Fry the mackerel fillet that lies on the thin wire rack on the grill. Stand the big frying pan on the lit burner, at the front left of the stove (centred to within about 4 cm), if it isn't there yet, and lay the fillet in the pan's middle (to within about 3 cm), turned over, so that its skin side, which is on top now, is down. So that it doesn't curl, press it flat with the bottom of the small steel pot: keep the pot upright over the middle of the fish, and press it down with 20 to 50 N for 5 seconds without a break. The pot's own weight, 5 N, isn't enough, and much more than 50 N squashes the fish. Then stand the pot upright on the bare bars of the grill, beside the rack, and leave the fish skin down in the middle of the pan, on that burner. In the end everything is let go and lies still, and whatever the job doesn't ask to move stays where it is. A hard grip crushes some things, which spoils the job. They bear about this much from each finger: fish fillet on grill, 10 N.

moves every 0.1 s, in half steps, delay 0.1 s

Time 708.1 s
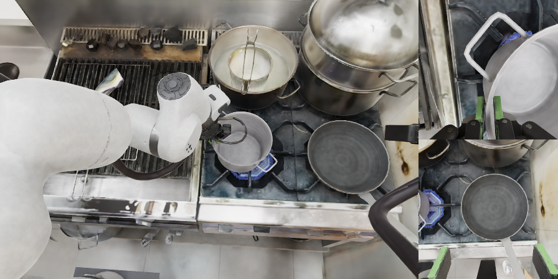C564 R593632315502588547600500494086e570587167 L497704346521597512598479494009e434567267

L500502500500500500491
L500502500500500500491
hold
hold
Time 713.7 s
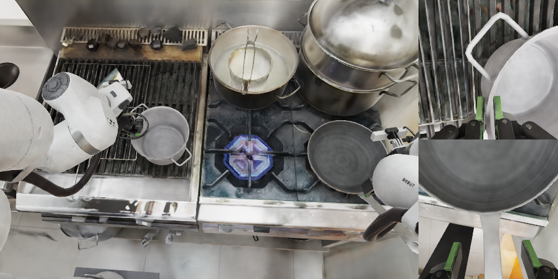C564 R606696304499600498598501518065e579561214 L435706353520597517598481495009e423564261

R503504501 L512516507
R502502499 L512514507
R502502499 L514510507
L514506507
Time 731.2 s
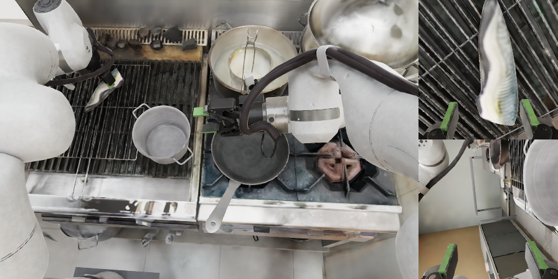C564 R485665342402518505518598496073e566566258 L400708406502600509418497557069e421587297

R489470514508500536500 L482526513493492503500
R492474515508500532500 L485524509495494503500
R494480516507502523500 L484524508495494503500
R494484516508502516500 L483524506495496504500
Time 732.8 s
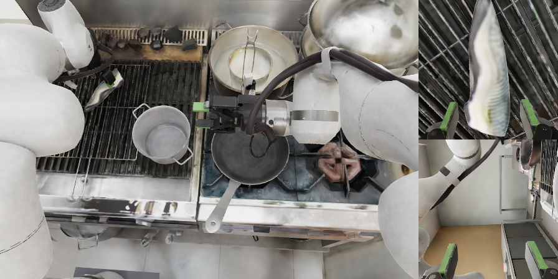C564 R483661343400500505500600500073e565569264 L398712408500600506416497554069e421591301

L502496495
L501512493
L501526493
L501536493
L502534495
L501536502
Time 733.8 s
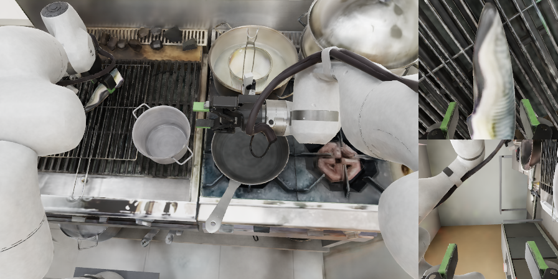C564 R483661344400500506500600500073e565569264 L398717405500600504416498554069e421592302

L502532514505500497500
L503532516505500497500
L503532516505498497500
L503528516505498497500
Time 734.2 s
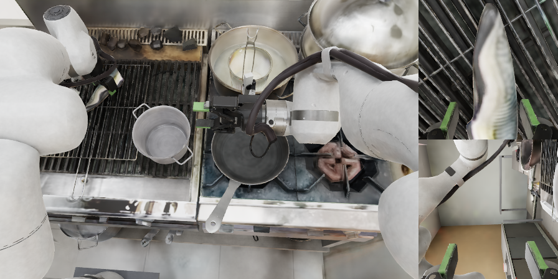C564 R483661344400500506500600500073e565569264 L398719405499600503416497554069e421593303

L504522518505498497500
L504518518507498497500
L504516518507500497500
L503516516505498497500
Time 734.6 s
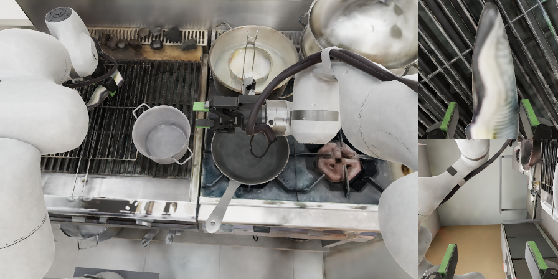C564 R483661344400500506500600500073e565569264 L398720406499600505416496554069e421594303

L501512511
L499508507
L498500505
L498498505
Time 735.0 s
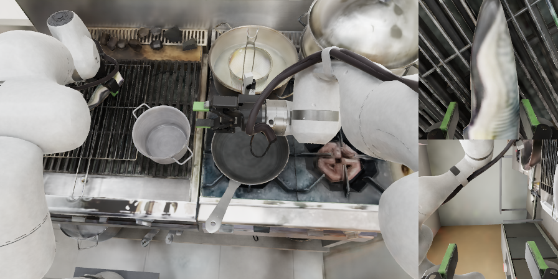C564 R483660344400500506500600501073e566569264 L398722407500600506415496553069e421595304

L499496503
hold
hold
hold
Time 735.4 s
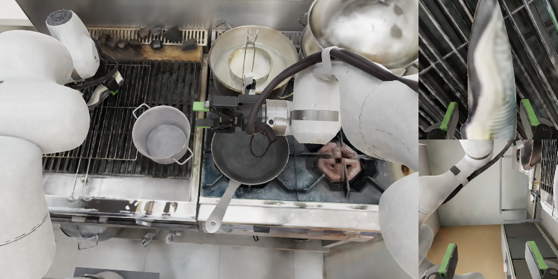C564 R483660343400500506500600501073e566569264 L398722407500600507415496553069e421596304

hold
hold
hold
L501502497
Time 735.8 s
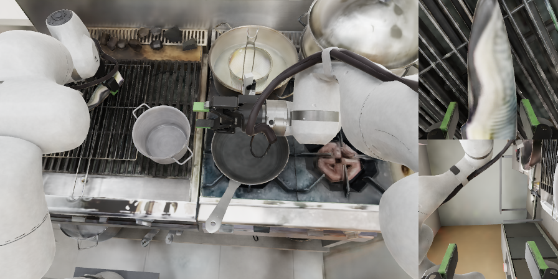C564 R483660343400500506500600500073e566569264 L398722407500600507416496553069e421596304

L501506497
L501504497
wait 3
L500500500500500500494
L500500500500500500494
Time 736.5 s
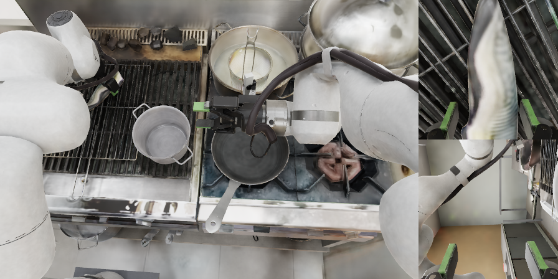C564 R483661343400500506500600500073e566569264 L398722407500600506416497553067e421596304

L500502500500500500495
L499504498
L499504498
L499504498
L499504498
L499504498
L499504498
L499504498
L499504498
L499504498
L499504498
L499504498
L499504498
L499504498
L499504498
L499504498
L499504498
L499504498
L499504498
L499504498
L499504498
L499500498
L499498498
L499492498
L499488498
L499474498
L499462498
L499442498
L498426496
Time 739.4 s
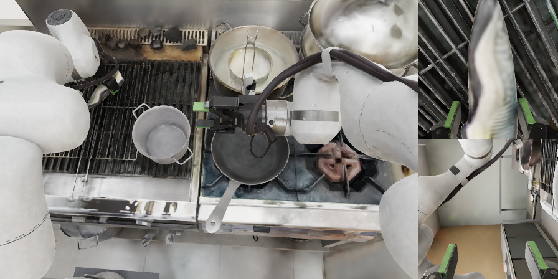C564 R483661343400500506500600500073e566569264 L398721408500600507416497554063e421595304

L497432495
L496446491
L497464488
L497476488
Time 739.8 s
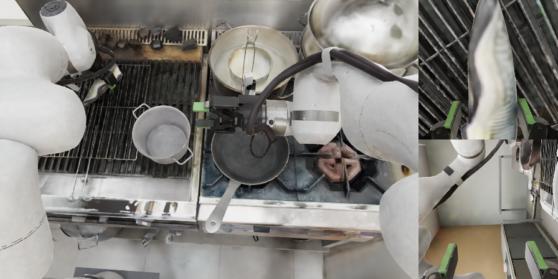C564 R483661343400500506500600500073e566569264 L398715409501600507415497553063e421593302

L497482488
L497482488
L497482488
L499484489
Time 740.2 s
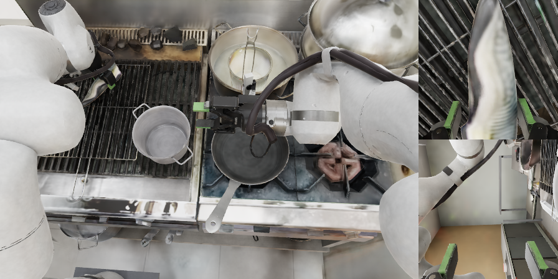C564 R483661343400500506500600500073e566569264 L398714409501600507415498553063e421592302

L499488489
L500496491
L501502493
L500504496
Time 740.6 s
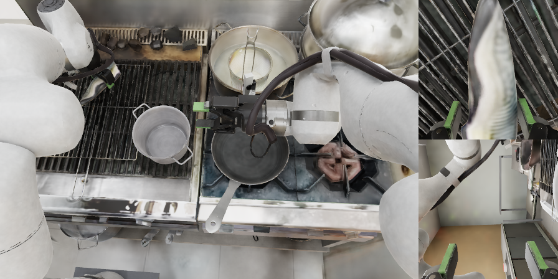C564 R483661343400500506500600500073e566569264 L398712407500600506416497554063e421591301

hold
hold
L498500505
L498500505
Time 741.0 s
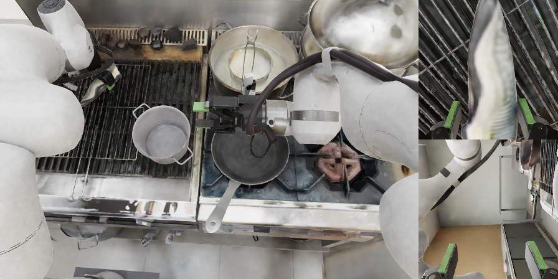C564 R483661343400500506500600500073e566569264 L398712407500600506416497554063e421591301

L498500505
L498500505
L500500504
L500500504
L500500504
hold
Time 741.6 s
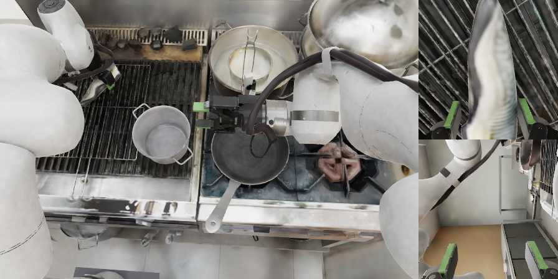C564 R483661343400500506500600500073e566569264 L398712407500600506416497553063e421591300

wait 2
R500500500500500500490 L506482493501516502500
R500500500500500500490 L512464483503532505500
R500500500500500500492 L519448474503546507500
L525436464503554507500
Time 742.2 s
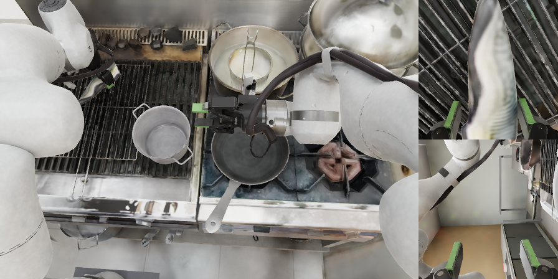C564 R483661343400500506500600500063e566569264 L398710407498600507420494559063e421589299

L528432456503556507500
L528434451505558506500
L529438449507558506500
L531442448509556505500
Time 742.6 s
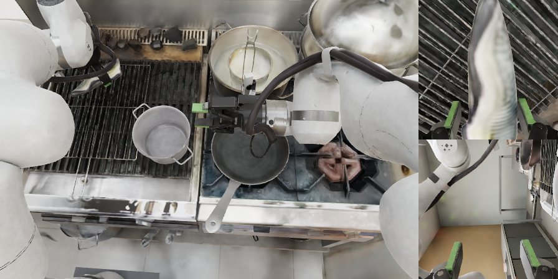C564 R483661343400500506500600500063e566569264 L402700403495599511441488580063e422581292

L534446446511556504500
L536448445512556503500
L537452443516554501500
L537452443521554501500
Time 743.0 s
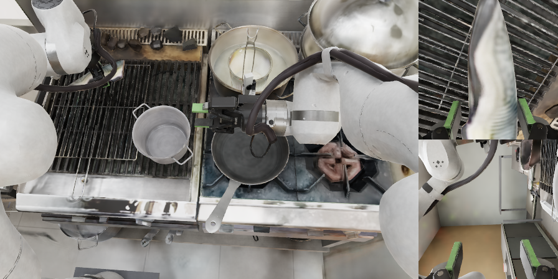C564 R483661343400500506500600500063e566569264 L406693399496598517461483590063e422575284

L538456440524552500500
L540458439525550497500
L541458437526550494500
L541460437528548494500
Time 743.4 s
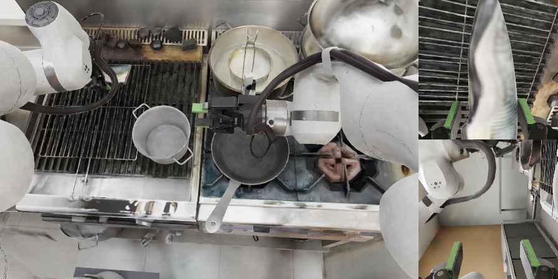C564 R483661343400500506500600500063e566569264 L412688393500596528485472595063e421569274

L540458439531548494500
L538458440531548494500
L538458440531548496500
L537458443531548496500
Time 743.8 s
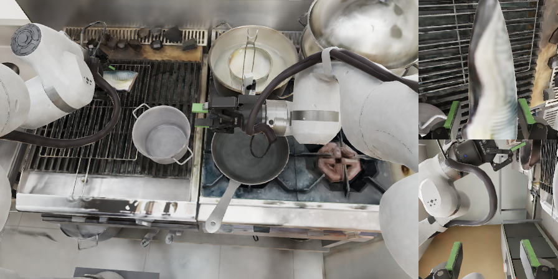C564 R483661343400500506500600500063e566569264 L419682385514590542508457590063e421564262

L538458445532548498500
L537456447532548498500
L541456450533548495500
L550454450532548494500
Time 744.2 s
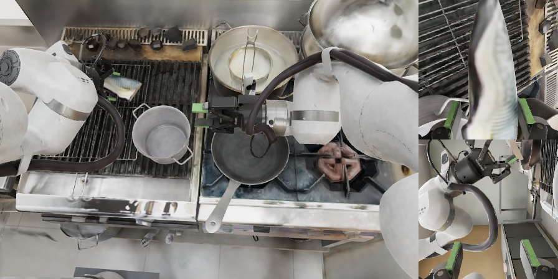C564 R483661343400500506500600500063e566569264 L424678378525583550527445579063e422562253

L558454450532548489500
L563454451533548486500
L565454450534546482500
L566454451533546480500
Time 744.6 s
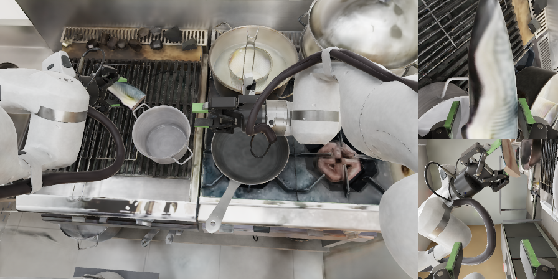C564 R483661343400500506500600500063e566569264 L432675370541575552541434563063e421560246

L568456452531544477500
L571456453532544474500
L573456453531542472500
L574458454532542469500
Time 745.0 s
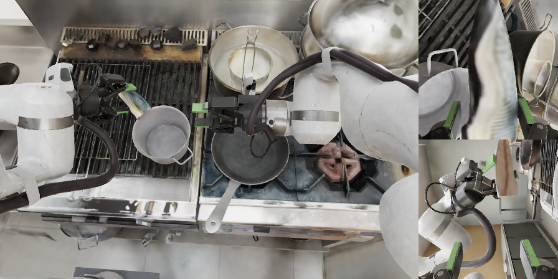C564 R483661343400500506500600500063e566569264 L442671362561563548545423545063e420560240

L574458456529540468500
L573458459529540467500
L572460461529538467500
L572464464526538466500
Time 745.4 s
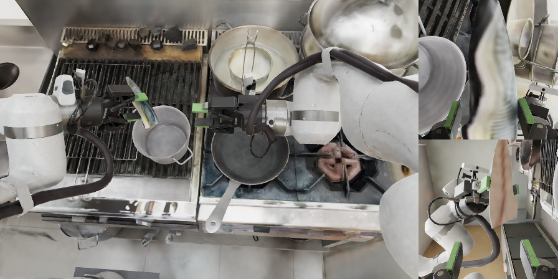C564 R483661343400500506500600500063e566569264 L451668354577550540541414529063e418560239

L571470467523536465500
L570476469521538464500
L569482472518538463500
L565484474515538462500
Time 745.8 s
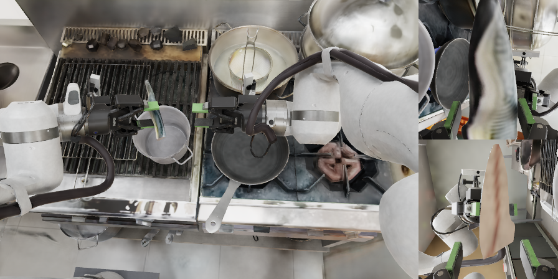C564 R483661343400500506500600500063e566569264 L463664344592530525528405513063e417560244

L544488495512528474500
L538490500511526477500
L535490504511524477500
L535486499511524477500
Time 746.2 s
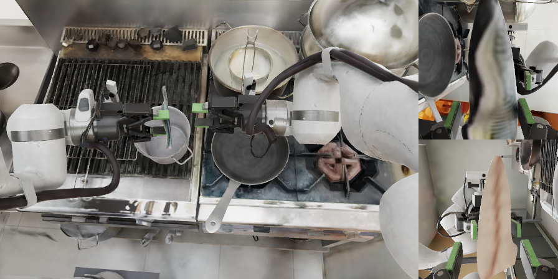C564 R483661343400500506500600500063e566569264 L471663339598517512516402508063e418562253

L525492506511518481500
L520494510510516484500
L519492511510516484500
L519490511509514487500
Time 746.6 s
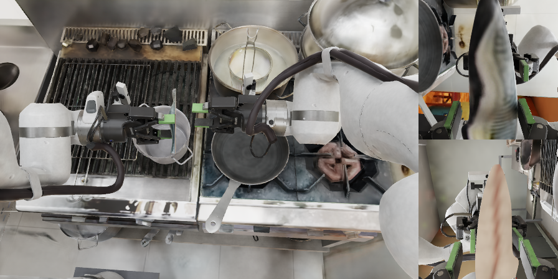C564 R483661343400500506500600500063e566569264 L474663336599510505510401506063e418563259

L519490511509514487500
L519490511509512487500
L519490511509512487500
L519492511509512487500
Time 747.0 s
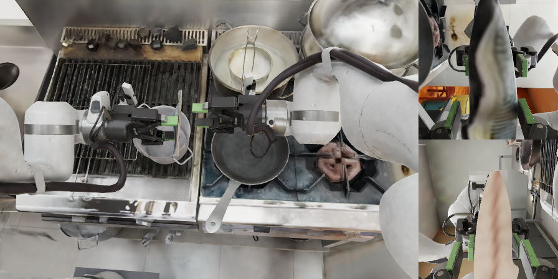C564 R483661343400500506500600500063e566569264 L477662334600505499505400504063e418564263

L515492513508510489500
L510494517509508491500
L505494520508504494500
L503492521508502494500
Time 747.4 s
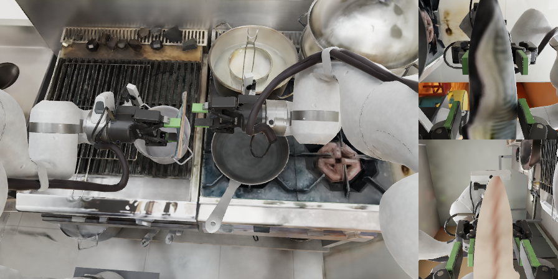C564 R483661343400500506500600500063e566569264 L478663333600502495502400504063e419565266

L503492521509502496500
L503490521509502496500
L502492519507502497500
L502496514
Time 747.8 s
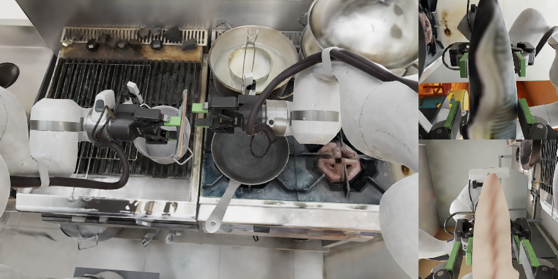C564 R483661343400500506500600500063e566569264 L479661335600501494501400501063e419566267

L502500508
hold
hold
hold
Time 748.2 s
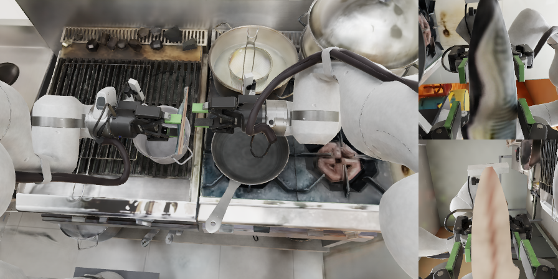C564 R483661343400500506500600500063e565569264 L479662336600501493501400500063e419566269

L498496501
L498496501
L498496501
L498496501
L498496501
L498496501
L498496501
R489502501502500499500 L498496501
R478504499504500500500 L500496500
R478506499
R475506503
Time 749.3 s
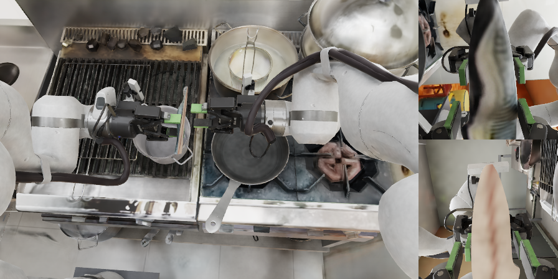C564 R481661343400501505501600501063e565569264 L479662336600500494500400500063e419567269

R476506505
R476506509504504500500
R478506510505506502500
R479504512504506503500
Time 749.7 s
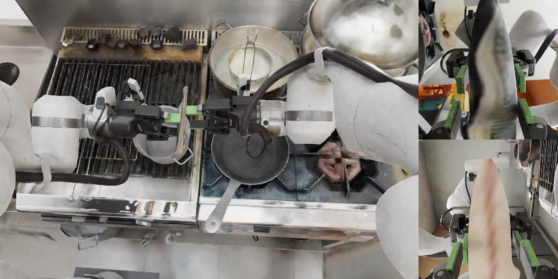C564 R479661342400502504502600501063e564569264 L479662336600500494500400500063e419566269

R477504513504506503500
R475504512504506503500
R477504513504506503500
R484506512504506503500
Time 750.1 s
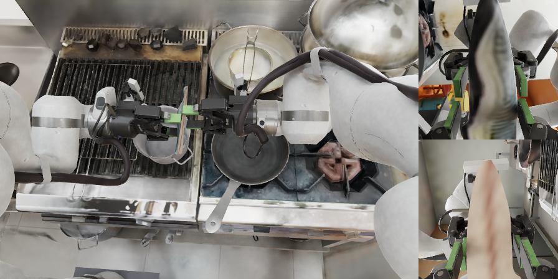C564 R477661342400502504502600501063e564569263 L479661336600500494500400500063e419566268

R488506512504504503500
R493506512504506503500
R493506512504506503500
R493506512504504503500
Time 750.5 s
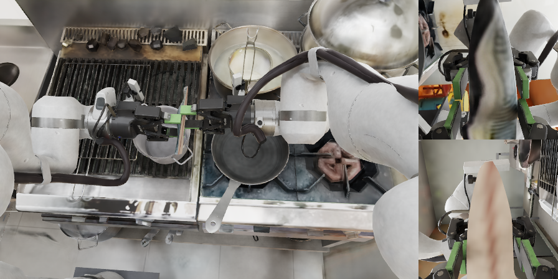C564 R476661342400502505502600502063e563569263 L479661336600500494500400500063e419566268

R494506510
R494508507
R499506507
R500504504
